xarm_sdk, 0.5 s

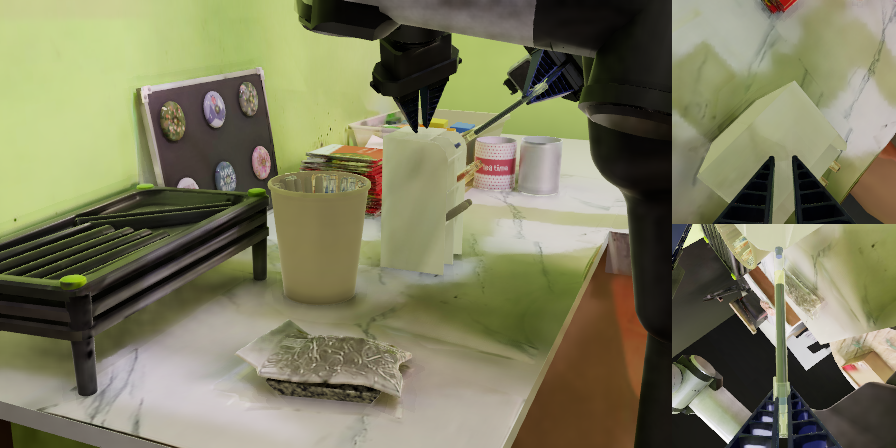R 205 -161 250, 26 86 -45, -58 -23 -78, 8. L 359 -173 202, 18 -50 -85, -58 -75 32, 16. Camera -77 886 383, 45 -85 -28, -88 -47 1
right.set_servo_cartesian([204.5, -161.0, 249.7, -119.8, 26.1, -30.9])
right.set_gripper_position(67)
left.set_servo_cartesian([359.2, -172.8, 201.8, 159.1, -24.9, -28.5])
left.set_gripper_position(130)

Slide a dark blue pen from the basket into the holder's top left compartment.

right.set_servo_cartesian([259.7, -155.1, 202.1, -119.5, 26.5, -30.6])
right.set_gripper_position(0)
left.set_servo_cartesian([357.7, -172.3, 198.8, 159.4, -24.6, -28.8])
left.set_gripper_position(119)
